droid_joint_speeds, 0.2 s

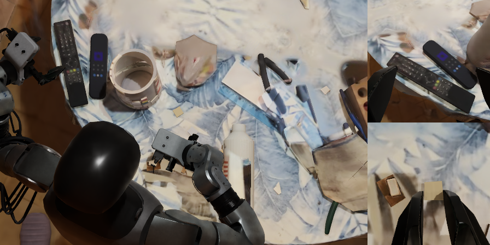R joints -31 -46 42 -38 5 50 53, 165 -32 20, -3 61 -79, 100 2 -2, 19. L joints -5 49 53 -43 1 84 -83, 223 281 163, 74 -30 -60, -37 -93 1, 82. Camera 31 -146 1291, 16 8 -98, 44 -90 0

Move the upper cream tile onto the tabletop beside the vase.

[0.05, 0.00, 0.07, 0.09, -0.02, -0.12, -0.07, 0.91, 0.00, 0.00, 0.00, 0.00, 0.00, 0.00, 0.00, 0.00]
